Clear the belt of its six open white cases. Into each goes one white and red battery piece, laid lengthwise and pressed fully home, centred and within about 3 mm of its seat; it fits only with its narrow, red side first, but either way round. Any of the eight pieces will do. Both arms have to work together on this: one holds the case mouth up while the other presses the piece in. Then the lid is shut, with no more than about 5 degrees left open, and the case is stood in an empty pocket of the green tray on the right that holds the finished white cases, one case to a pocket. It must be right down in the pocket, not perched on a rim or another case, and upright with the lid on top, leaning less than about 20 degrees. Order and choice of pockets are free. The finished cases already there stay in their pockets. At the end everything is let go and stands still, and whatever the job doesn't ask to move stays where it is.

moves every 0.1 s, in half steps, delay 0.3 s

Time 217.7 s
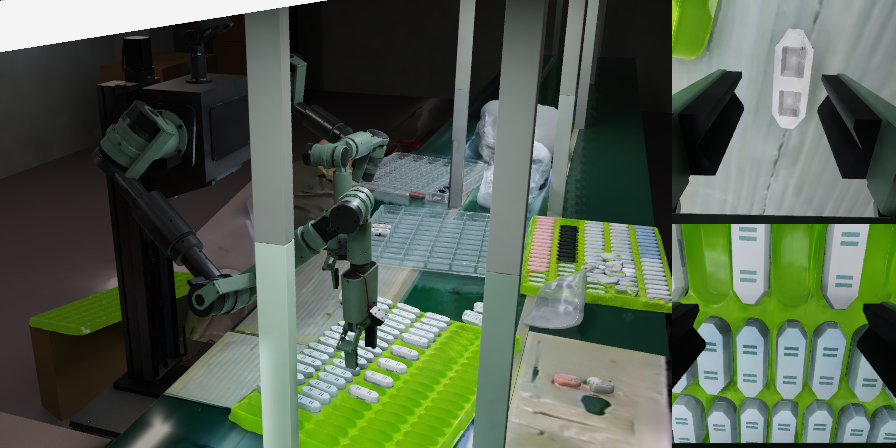C520 R511694581502600502453503412073e449658585 L506700681505600497401505514034e527624757

R492500654500484500500 L645498505463442488491
R492500647500486500500 L638502505463446491491
R492500640498486501500 L633502505463448495495
R492500644498486501500 L638502505458448499492
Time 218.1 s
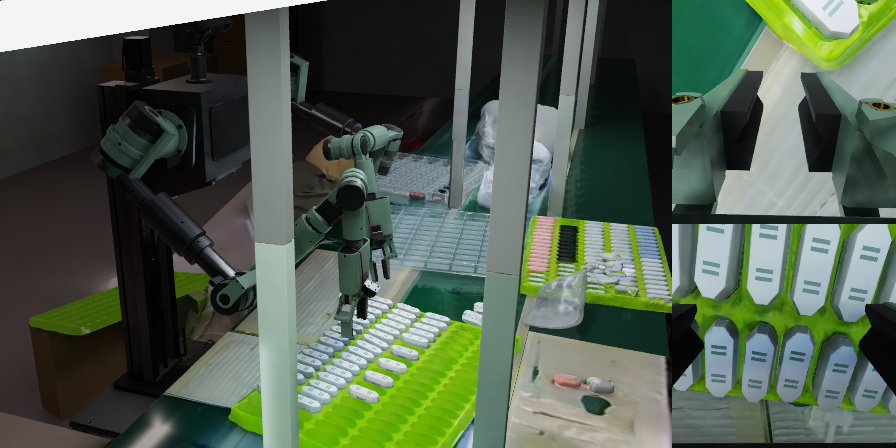C520 R508695618502600501463502407074e453664606 L535695681520595477406512467019e539626773

R492500651500486500500 L640502505454448499495
R489504654500486500500 L629512506458454502495
R489506654500486500500 L615520500462462504495
R492514633500486500500e501488571 L571520499478478503500
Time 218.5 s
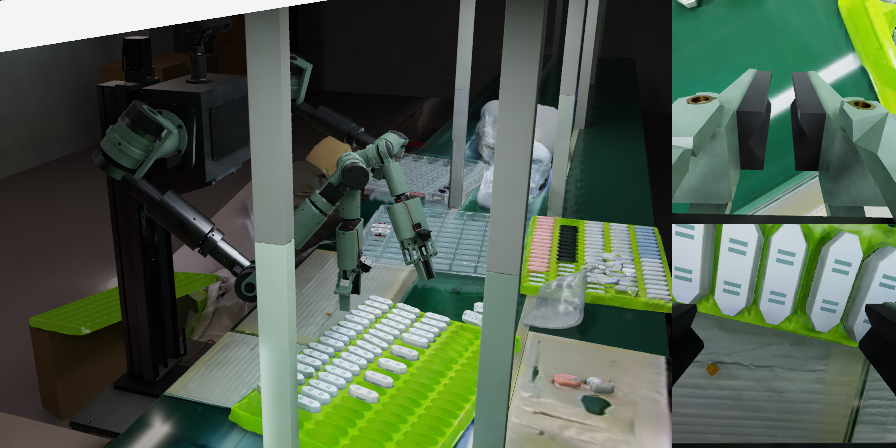C520 R506695649501600501472501404074e456664626 L565695681535584459428497431005e543635790

R493524613498488501500e500490550 L532518498494492502500e488524503
R495524565498494501500 L511508495e491514497
R497520528
R499512510 L500500500500500500506
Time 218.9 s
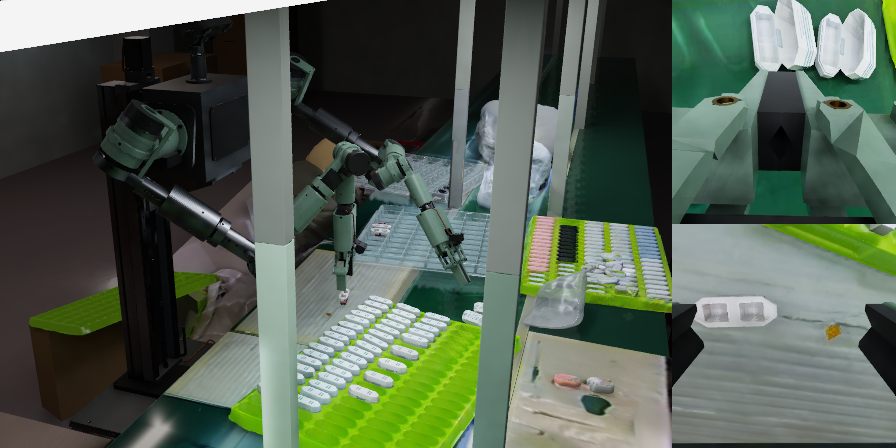C520 R504697675500600500480500402074e456663642 L581698681542577452442482421000e541642799

R499502503e503500493
Re505498489
hold
hold
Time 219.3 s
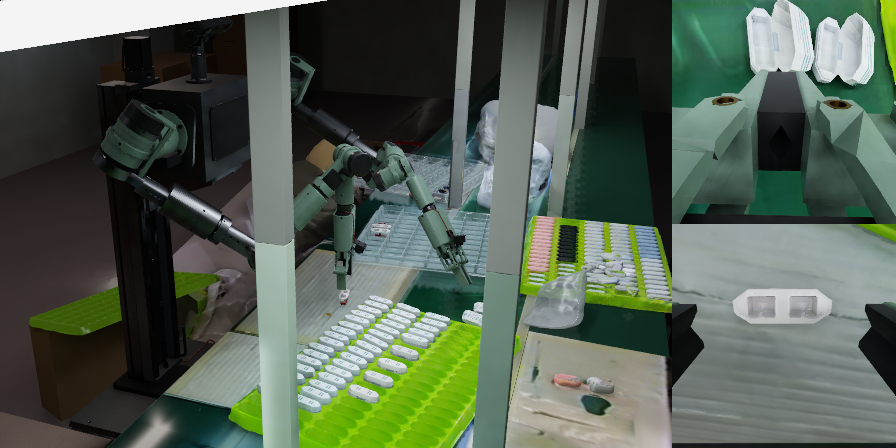C520 R504700682500600500482500402074e456663645 L582699680542577451442481421000e540644798

hold
R500512500 L517502486
R500526500500498500500 L534504472
R499530498 L553504457
R501530497e496510476 L566506447
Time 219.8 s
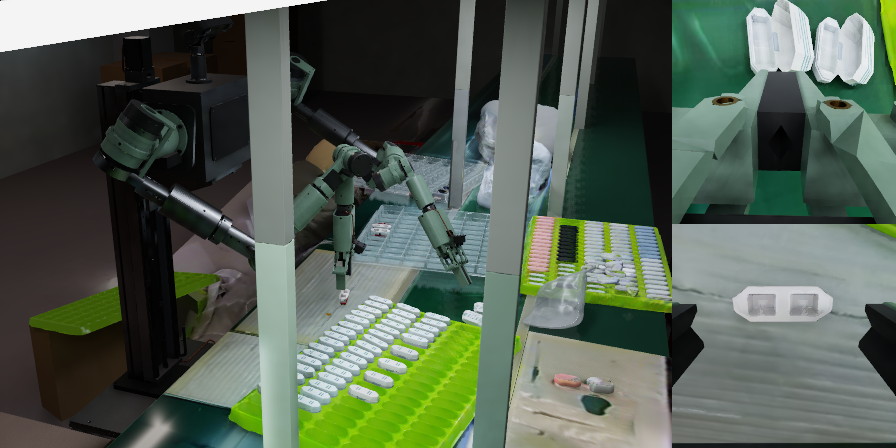C520 R504701682500600500482500402074e456663644 L582699680542577452442481421000e540643797

R502524499500500500495e501506476 L570506442
R501516497500500500495 L568506440
R499506498500500500495 L553512450
R498502501500500500491 L540516462497502499500
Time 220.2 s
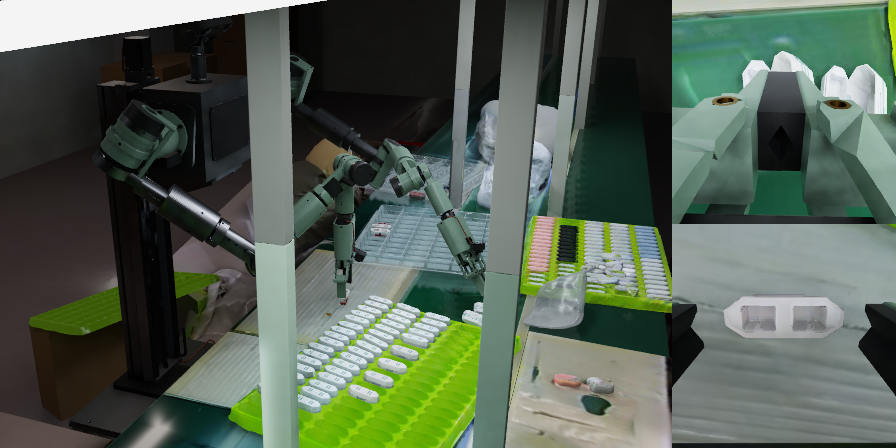C520 R504707681500600500483500402074e454665642 L597702669542577452442482421000e539638785

R500500500500500500491 L518526481
R500500500500500500491e511494481 L501534494
R500500500500500500491e512494478 L494528502502498503500
R502498499500498500491 L487518506503498505500
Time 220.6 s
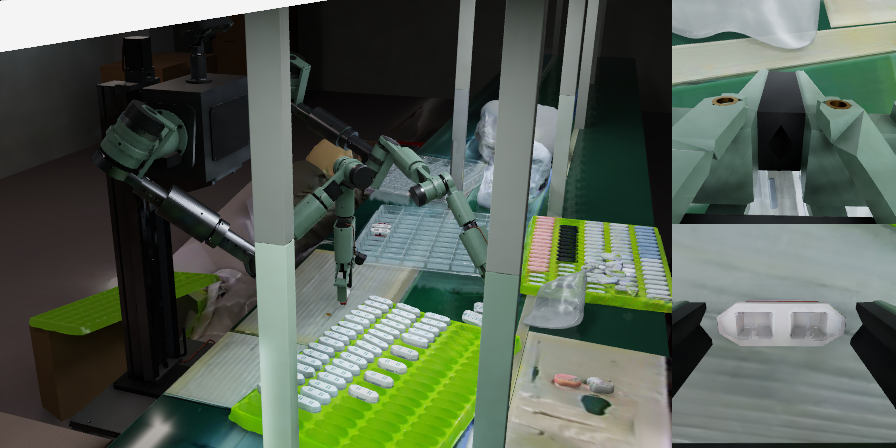C520 R504708681500600500483500402062e454665640 L607705662542576451441482421000e535634772

R498500501500500500491 L482508512504500507500
R500500500500500500491 L479502519507500510500
R500500500500500500495 L472500526509498511500
R500500500500500500495 L465500530511496512500
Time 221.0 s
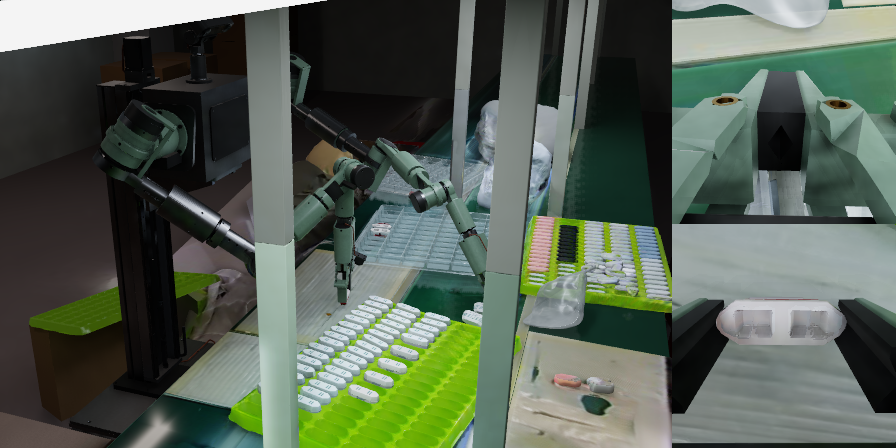C520 R504708681500600500483500401054e455665639 L604710663540579453442481420000e534634771

R500500500500500500495e509494482 L462502533514496514500
R500500500500500500506e509494482 L462500533517496515500
L463498532516496513500
L464500529518496512500
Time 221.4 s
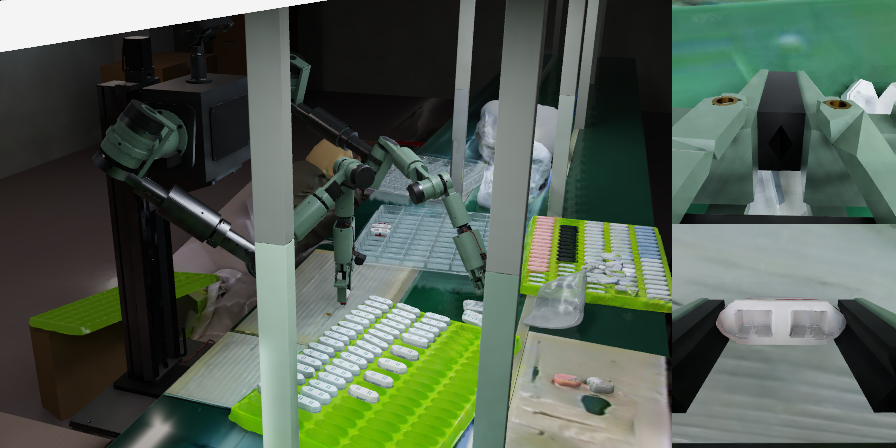C520 R504708682500600500483500402054e456665638 L597711670533586461446483417000e535633772

L465500530518496509500
L462498530519496507500
L461500531517496508500
L458500530515498512500
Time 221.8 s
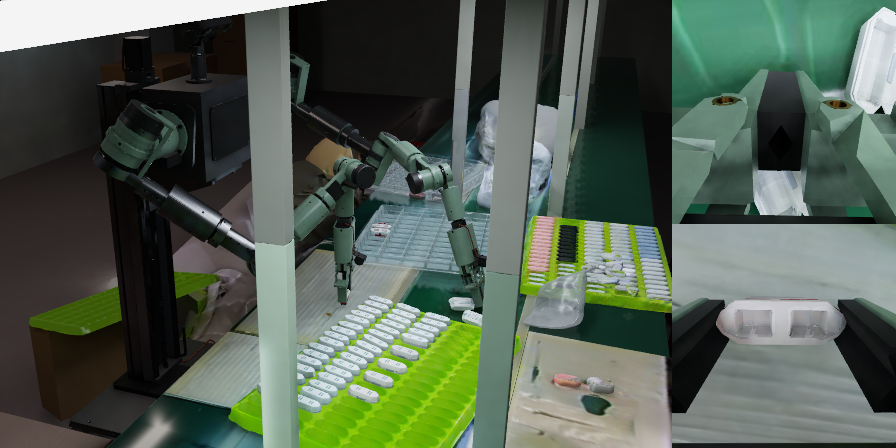C520 R504708681500600500483500401054e457664637 L588710676526593474450489414000e535629769

Re507496486 L472492523511500512500
Re507496486 L484482513507500510500
L490464507503504505540
L492450503502508499540
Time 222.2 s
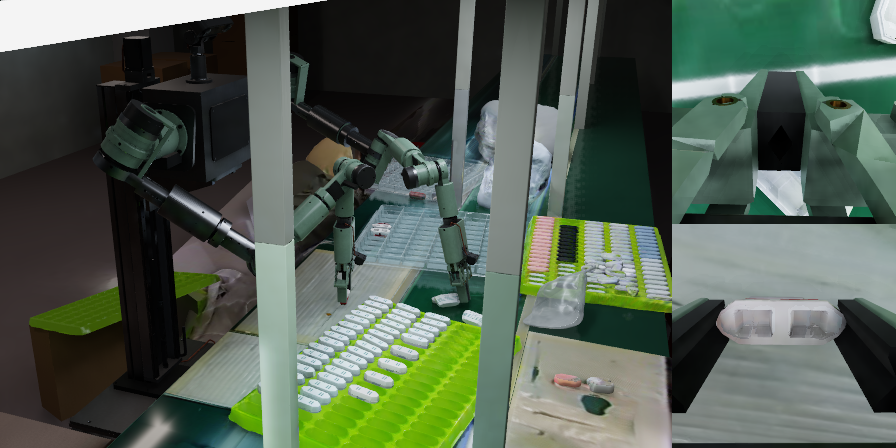C520 R504708682500600500483500402054e457664636 L580710682518597485452496413000e535626767

L488456508504542499540
L482468512507576503540e525472524
L479482512504588502534e524480525
L479492512501596502522
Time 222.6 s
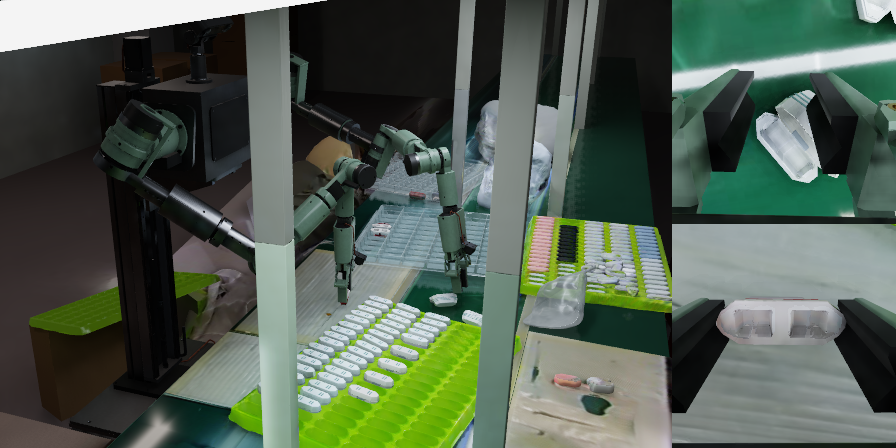C520 R504708681500600500483500401054e458664635 L578703684515598486443497418035e537623767

L479498512500596500508
L478500510497596499500
Re505496489 L478504510493592500500
Re507496488 L478508510491586501500
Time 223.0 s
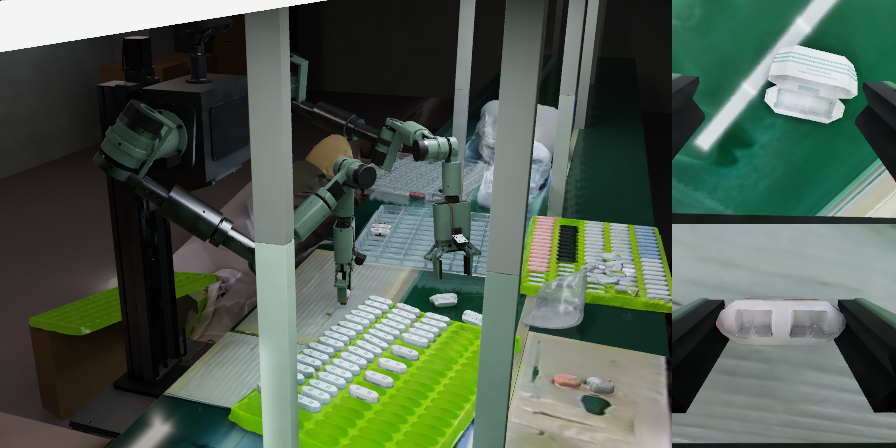C520 R504708681500600500483500401054e458663634 L572699686501598482401499485074e541620772

L484516505496552501500
L493520500497518499500
L496512498500508500500
L500504500
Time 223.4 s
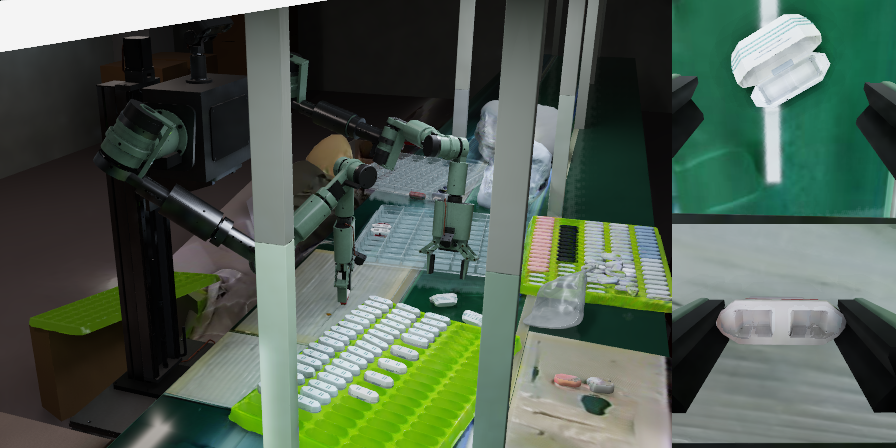C520 R504708681500600500483500402054e458663634 L569700688491598480409500541074e542619774

hold
hold
hold
R499490498 L499492496500486500500
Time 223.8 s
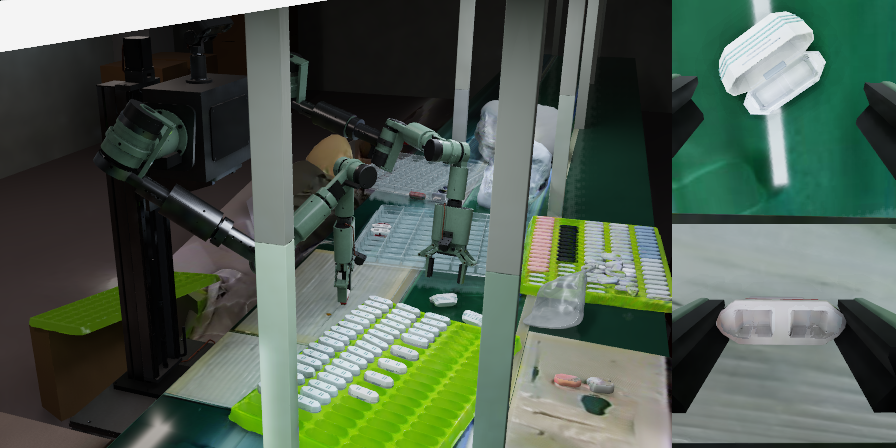C520 R504708681500600500483500401054e459663633 L568703688489597480412500547074e541620773

R499480498 L499484491502470499500
R500462493500506500500 L502486484506446498500
R501446487502510499500 L502488477508426497500
R502454460502522499500 L499502477505438497500
R504470430500538500500 L500518481503452498500
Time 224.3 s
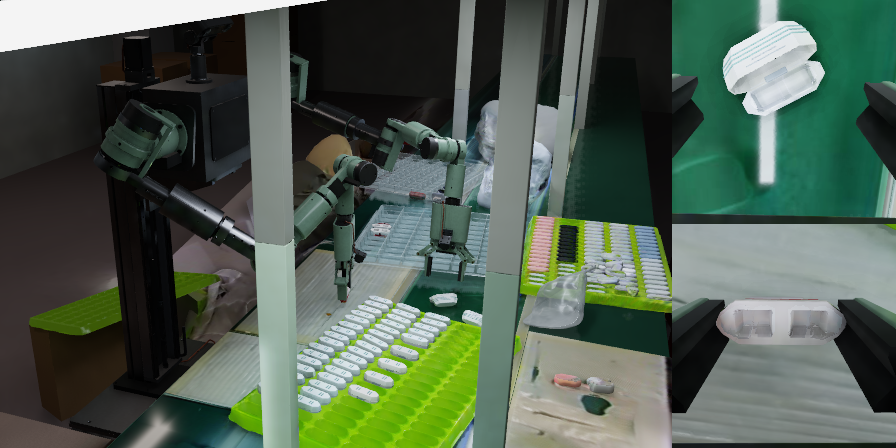C520 R504705681500600500482500402054e460662633 L568701687493598480404499529074e541620773

R505480420500542500500 L501516490502474499500
R503486421500540500500 L499510496
R502492441500530500500 L500506500
R502494460500520500500
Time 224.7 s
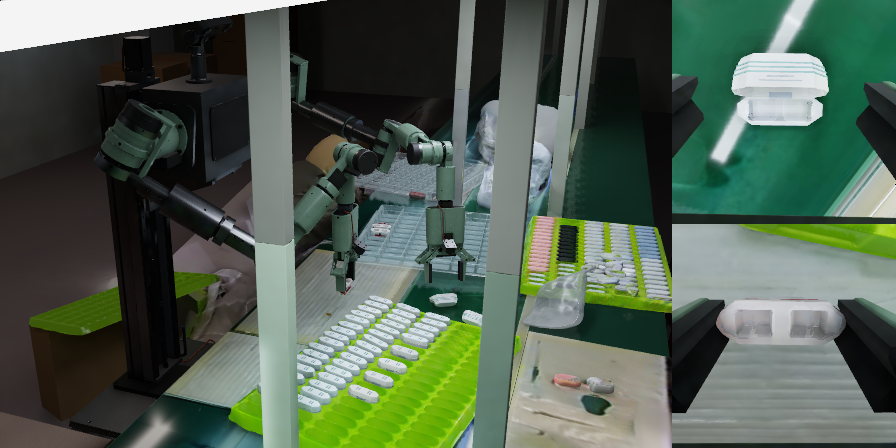C520 R505696669501600501458501409054e461660628 L568702682503598483401500485074e539620769

R501496480500510500500
R501500494
hold
hold
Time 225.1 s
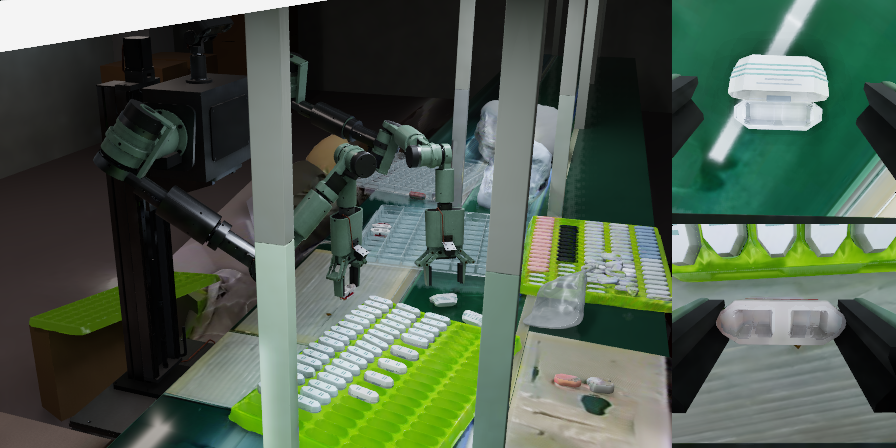C520 R505694659501600500443501418054e460661623 L568703682503599483401500485074e538621768

L503514498
L504530495
L500540493
L500544493
L501536494
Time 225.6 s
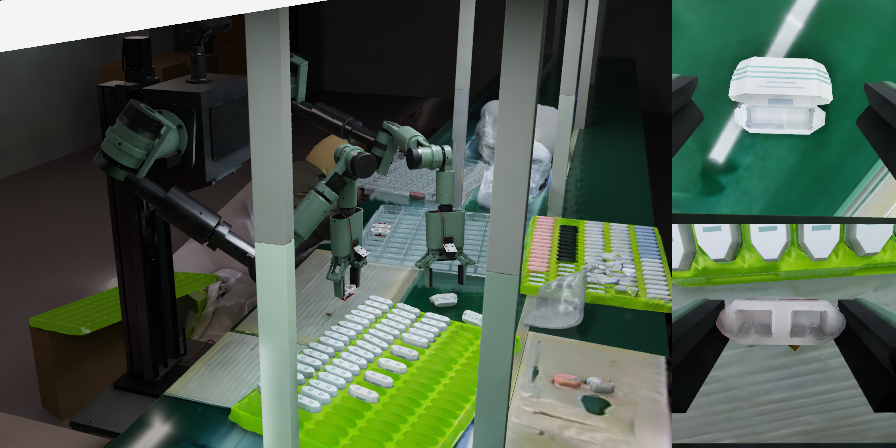C520 R505695659501600500443501418054e460661623 L569706682503598483401500485074e537622767

L499526496
L498512497500502500495
L499502498500502500495
L500500500500500500495
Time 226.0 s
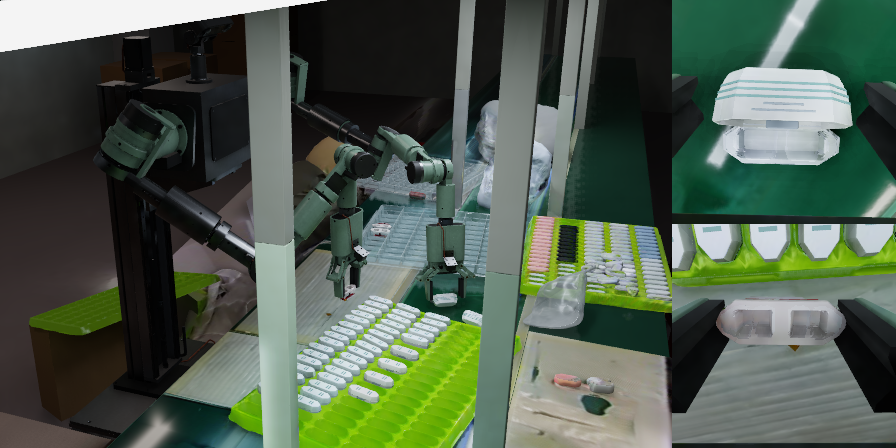C520 R505695659501600500443501418054e460661623 L569713680503598483401500485074e534624765

L500500500500500500491
L500500500500500500491
L500500500500500500491
L500500500500500500491
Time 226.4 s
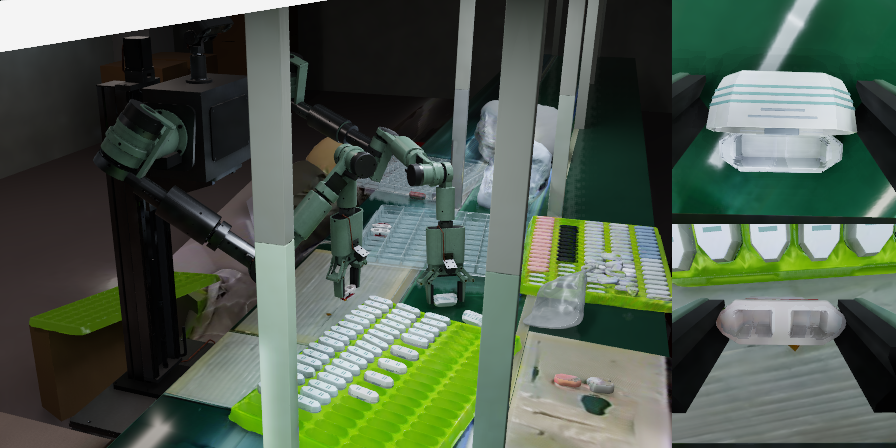C520 R505695659501600500443501418054e460661623 L569714680503599483401500485067e534625764

L500500500500500500495
L500500500500500500495
L500500500500500500495
L500500500500500500506
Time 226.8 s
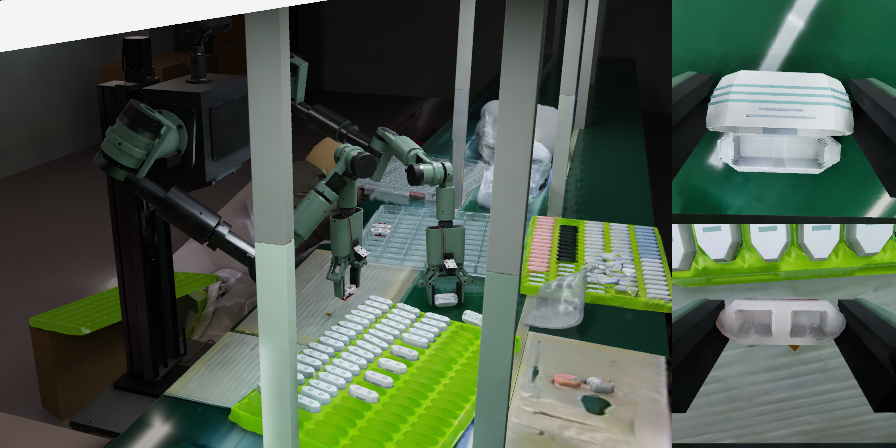C520 R505695659501600500443501418054e460661623 L569714680503599483401500485064e534625764

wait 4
L500490500
L500482500
L496462501498508497500
L491446504498514494500
L477456508499542477500
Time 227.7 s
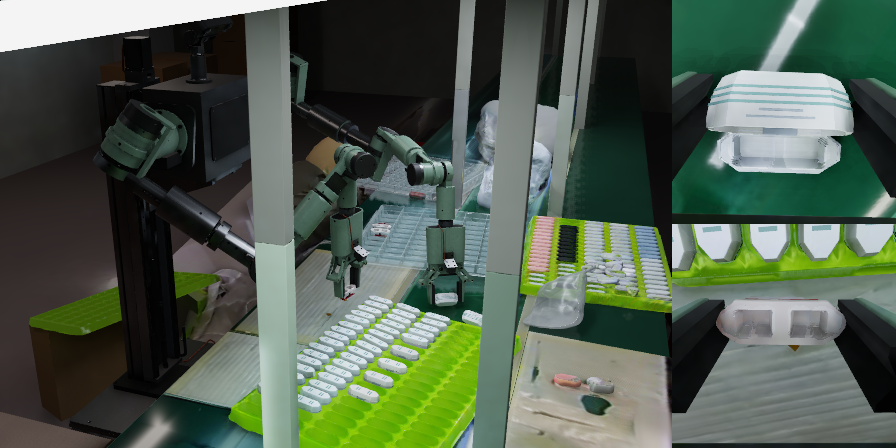C520 R505695659501600500443501418054e460661623 L569713680503599483401501485064e535624765

L462470511497568463500
L450484519502580456500
L444486518503590447500
R500498500 L442492517511590445500
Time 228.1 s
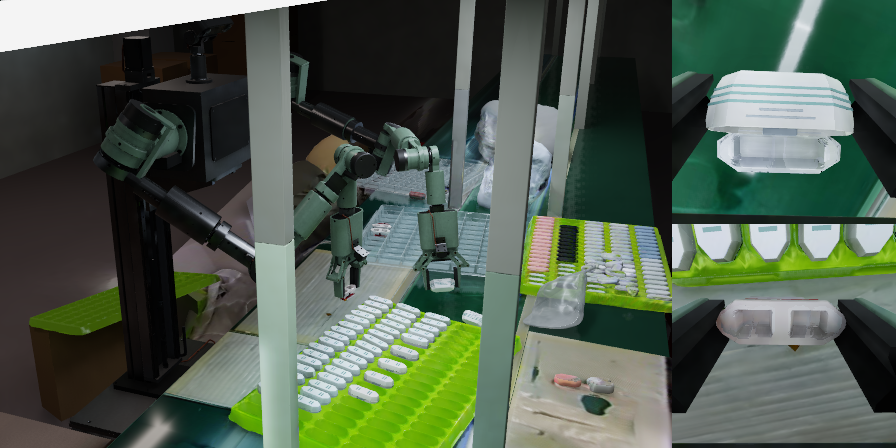C520 R505695659501600500443501418054e460661623 L565703680511597479401513510064e540623773

L442498517515586442500
R500500500 L444498513519582442500
L445500515522574442500
L448502513526570442500
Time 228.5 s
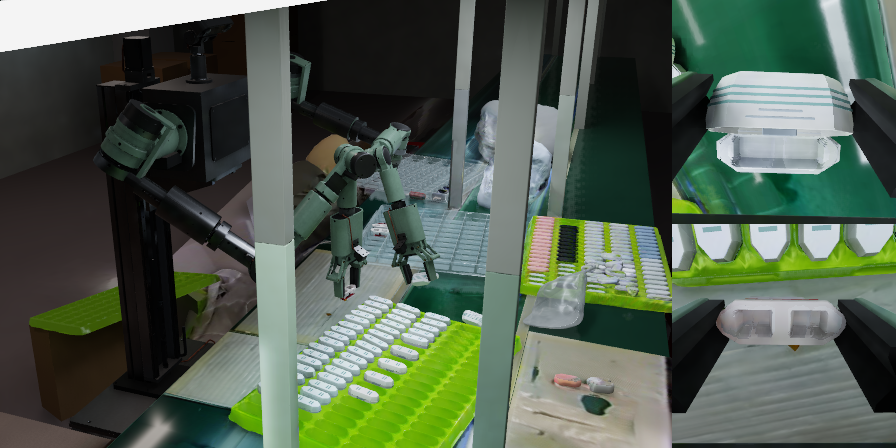C520 R505695659501600500443501418054e460661623 L550700684534589468450545574064e544625783

R500500500498502501500 L446502512530570440500
R501500502 L439512514535566436500
L433524515538564434500
R515500526e513486513 L446536509527546453500e456524445
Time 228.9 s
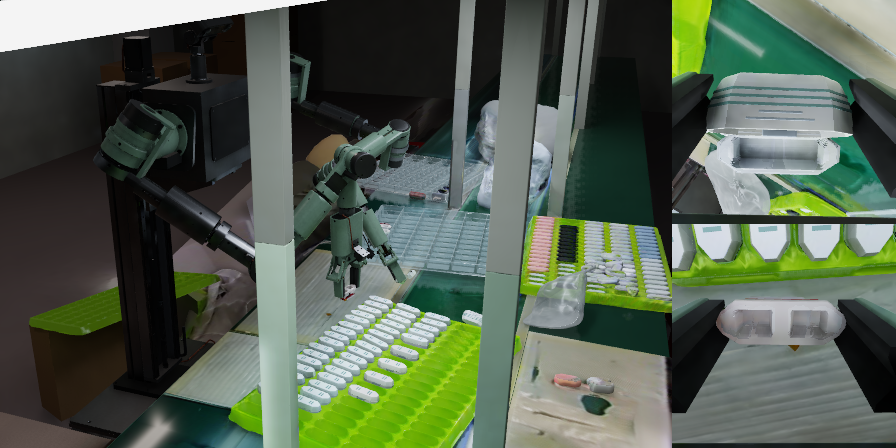C520 R505695659501600500443500418054e460661623 L538701688552576461518535592064e542624778

R533502553e524476532 L467542505516524473500e465536468
R557500589 L483536504507510488500
R574500619 L493528500
R570504617 L500514500
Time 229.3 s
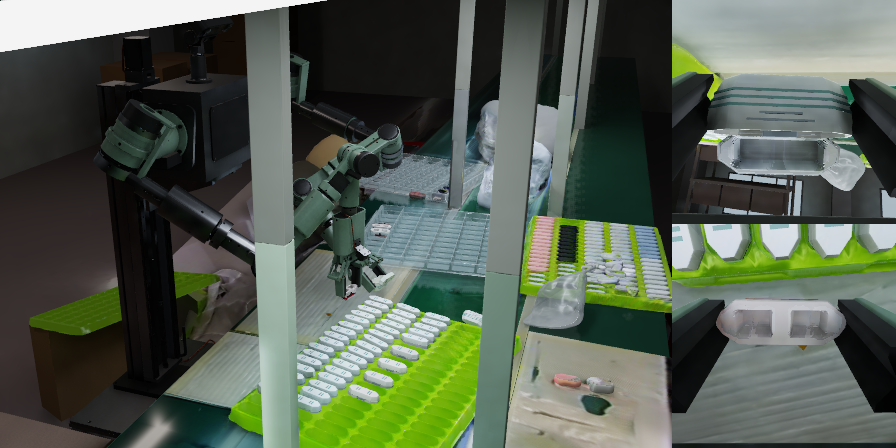C520 R508695664500600500442500418054e463658628 L527708690563564455557502582063e536625767

R561510603 L500506500
R539512563
R516516528
R500500500 L500500500500500500500
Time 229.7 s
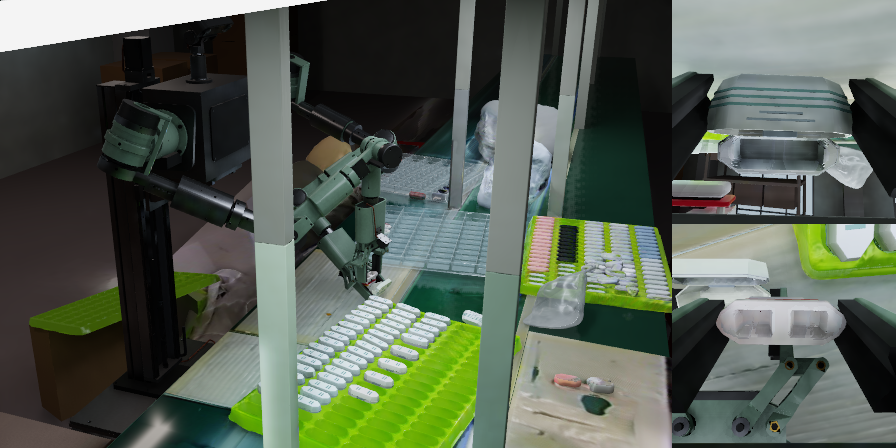C520 R523697688500600500442500418054e469649642 L527711690563563455558500581063e534628766

R500500500
R502506503
hold
hold
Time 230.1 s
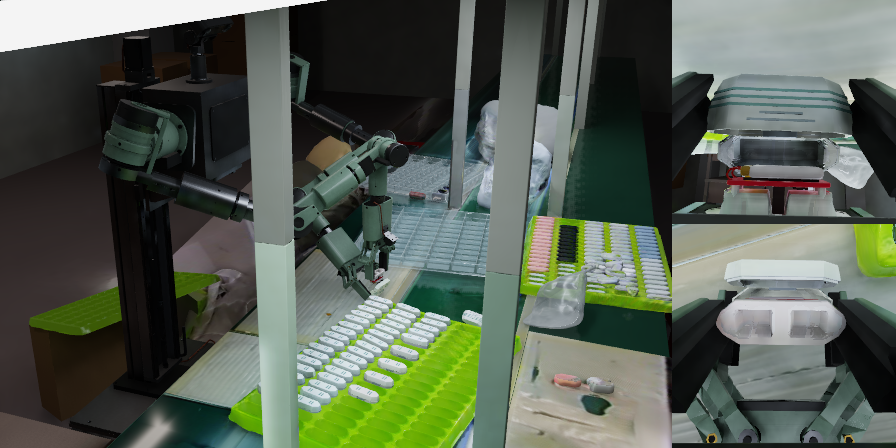C520 R525698691500600500442500418054e470645647 L526711690563563454559500581063e533628766

hold
R497508502503500501490
R494514502
R493520500
R497522499
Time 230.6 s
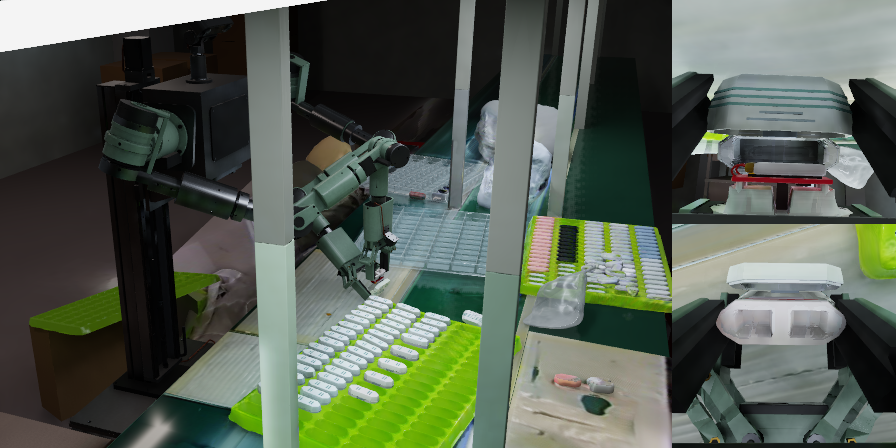C520 R525698691500600500442500418054e470645647 L526711690563563454559500581063e534628766

R500522500
R500520500
R499512498500500500514
R500504500500500500514
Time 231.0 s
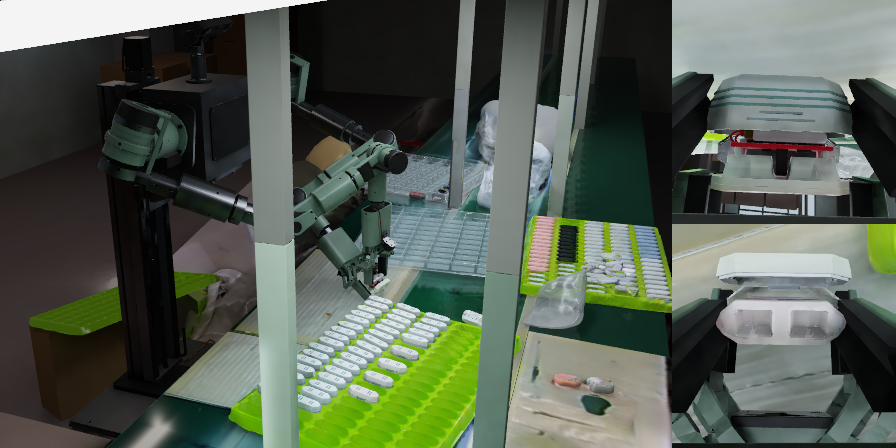C520 R524703692500600502442501418054e469648647 L526711690563563454559500581063e534628766

R500500500500500500512
R500500500500500500505
hold
hold
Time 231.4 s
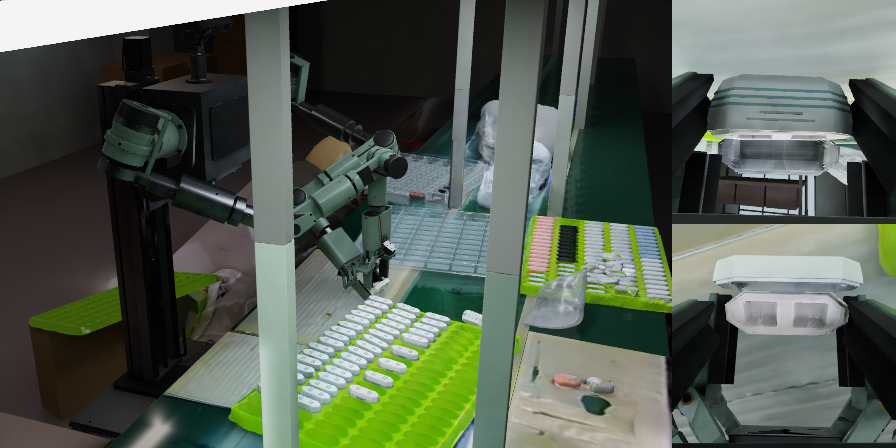C520 R525704692501600502442502418065e468649646 L526711690563563454559500581063e534628766

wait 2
R499500498500502500460
R499502496499502498460
R499498496499502498467
R497496492497504499486
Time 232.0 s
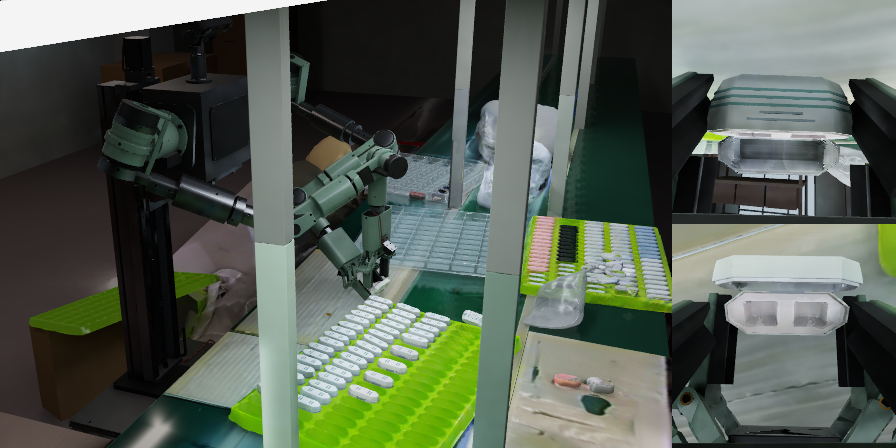C520 R525704692501600502442502418061e468649646 L526711690563563454559500581063e534628766

R496500491
hold
R498506501
R498514501
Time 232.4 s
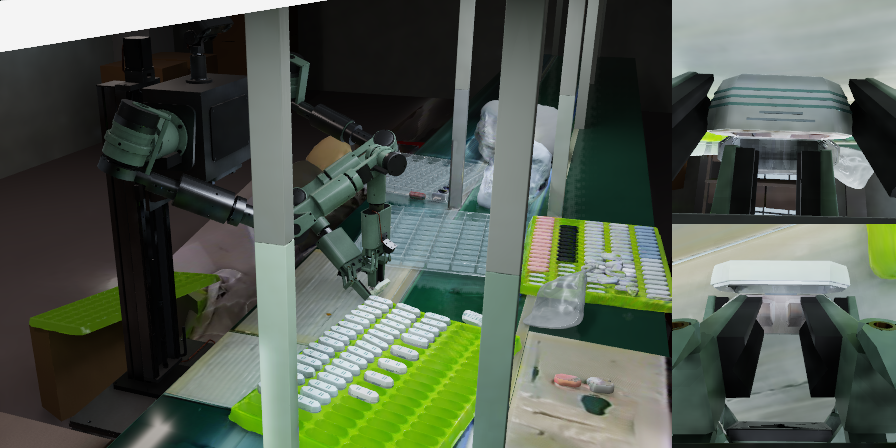C520 R524703691502600501441501419021e468649646 L526711690563563454559500581063e534628766

R500506500
R500496500
R500482500
R499470498
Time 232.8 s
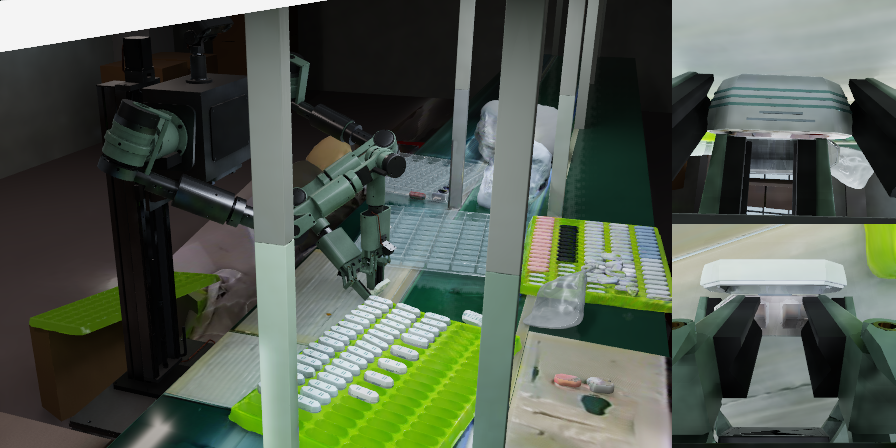C520 R524704691501600500441501419021e468649646 L526711690563563454559500581063e534628766

R507466493
R516470487
R531484477
R542498470
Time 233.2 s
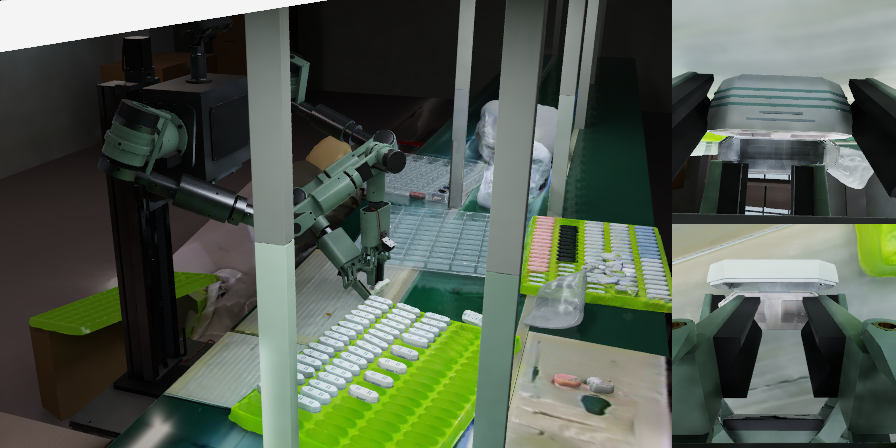C520 R524700690501600500441501419021e469648646 L526711690563563454559500581063e534628766

R532512476
R521522484
R500516500
R480506513
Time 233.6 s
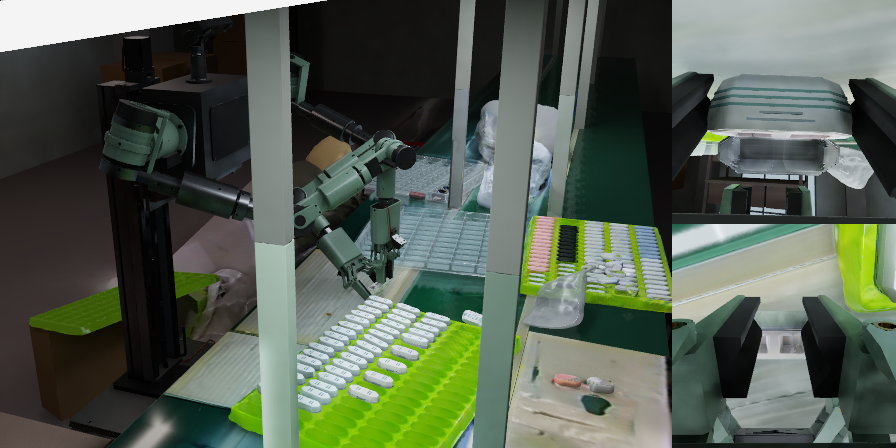C520 R532698685501600500441501419021e472644644 L526711690563563454559500581063e534628766

R473500520
R471500522
R471502522
R472506519
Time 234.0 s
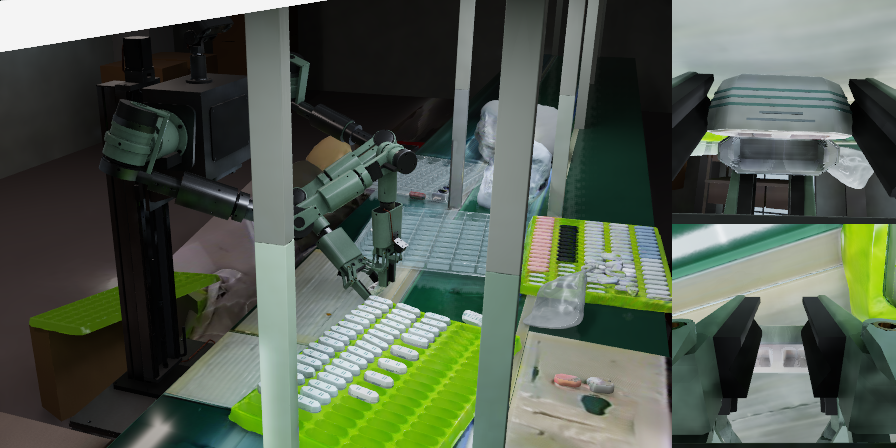C520 R531700686502600500441501419021e472645644 L526711690563563454559500581063e534628766

R483510511
R492514503
R497506499
R500496500
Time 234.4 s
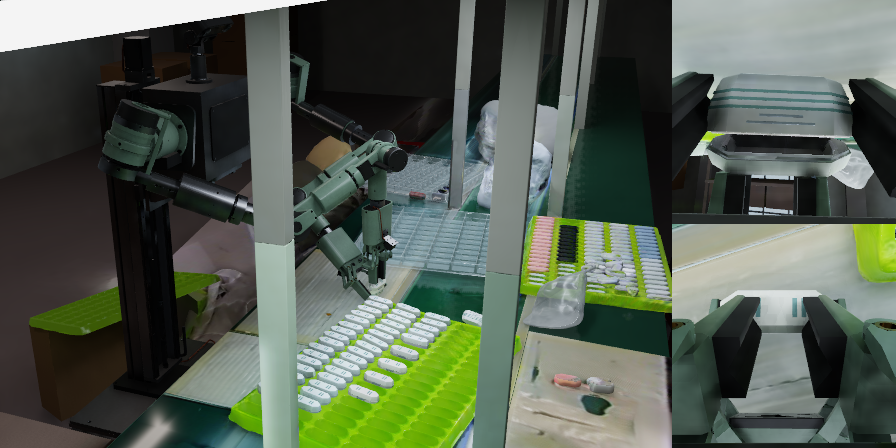C520 R525700690501600500441501419022e469647646 L526711690563563454559500581063e534628766

R500480500
R500468500
R500480500
R500496500
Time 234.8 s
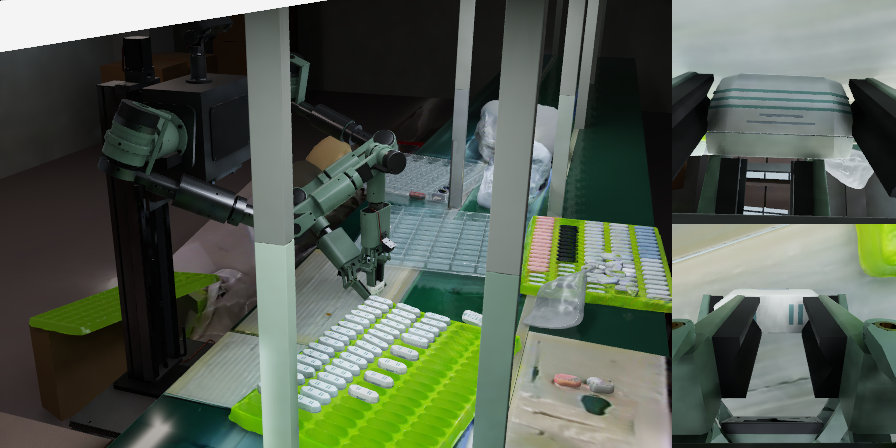C520 R524701690501600500441501419022e469648646 L526711690563563454559500581063e534628766

hold
hold
L500500500500500500514
L500500500500500500512
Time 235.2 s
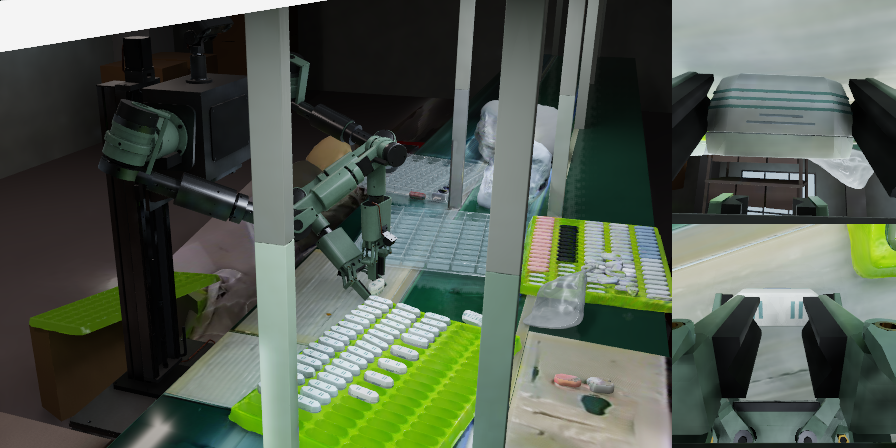C520 R525698690502600500441501419022e470646646 L526711690563563454559500581063e534628766

L500500500500500500510
hold
hold
hold
hold
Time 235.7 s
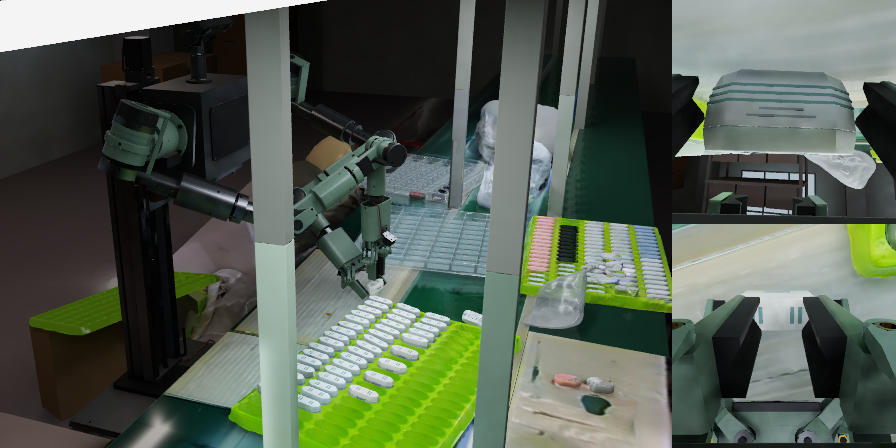C520 R525698690502600500441501419022e470646646 L526711690563563454559500581074e533628766

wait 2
L493492504
L485486510
R500496500500500500517 L473472525499498503500
R500492500500500500517 L462458537501496504500
R500486500500500500513 L480456571504482528500
R500482500 L500458601505466552500e562492593
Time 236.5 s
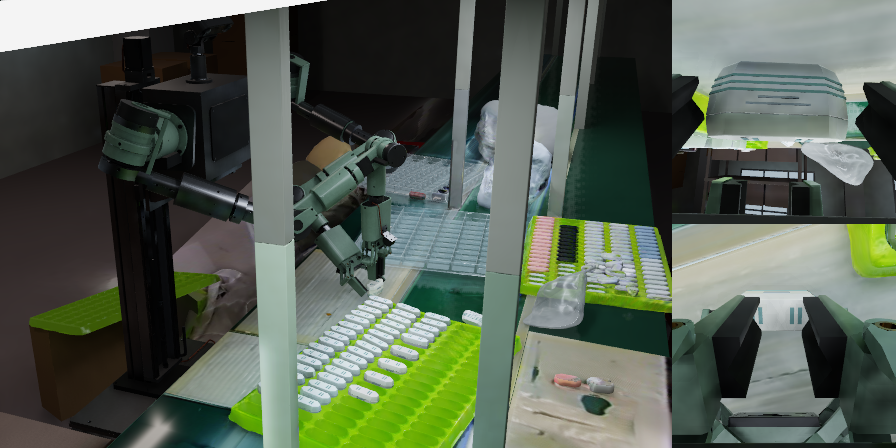C520 R524698690501600500441501419026e470646646 L523707693563563455558501582074e535628768

R500486500500480500500 L525468625510448563500e567496626
R500492500500458500500 L539480639516434571500
R500498500500428500500 L538480640517426566500
R501502502500404500500 L536478634520422556500
